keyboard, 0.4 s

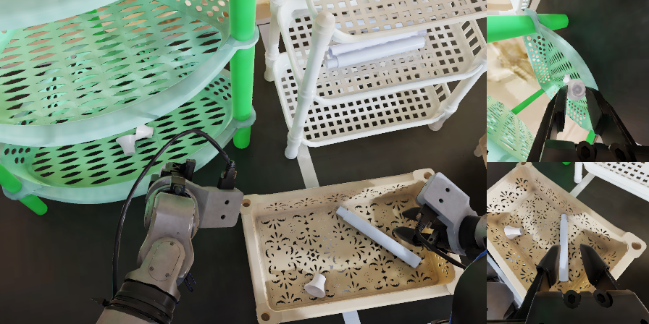R 252 777 226, -60 72 34, 59 12 80, 29. L -90 698 269, -10 78 62, -24 59 -77, 25. Camera 848, 1 92 39, 100 -1 0

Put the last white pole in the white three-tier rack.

R> a4 f9 s1 l2 L> a6 f4 w11 i1 e1 j1 x25
